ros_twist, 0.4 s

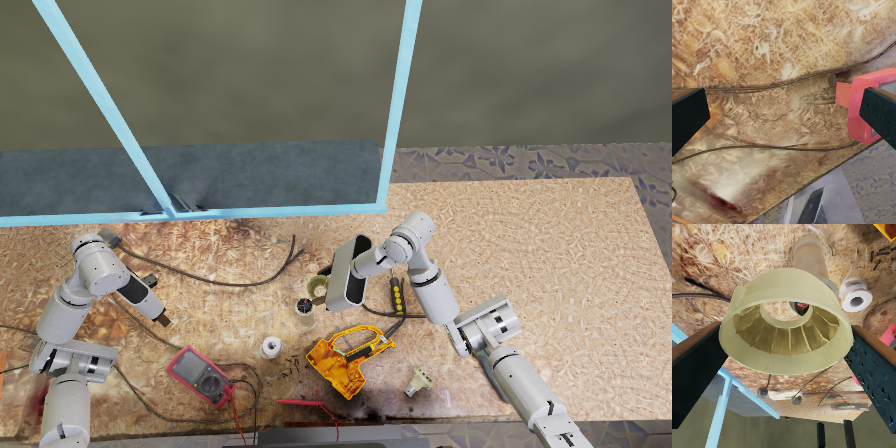R 452 10 208, 11 49 -86, -97 22 0, 66. L 417 422 189, -5 -3 -100, -63 -78 5, 94. Camera 36 -11 1274, 49 -2 -87, -4 -100 0

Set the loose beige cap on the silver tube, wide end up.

right_twist: {linear: {x: -0.008, y: 0.015, z: -0.008}, angular: {x: 0.00, y: 0.00, z: 0.00}}
right_gripper: {position: 0.055}
left_twist: {linear: {x: 0.000, y: 0.000, z: 0.000}, angular: {x: 0.00, y: 0.00, z: 0.00}}
left_gripper: {position: 0.094}
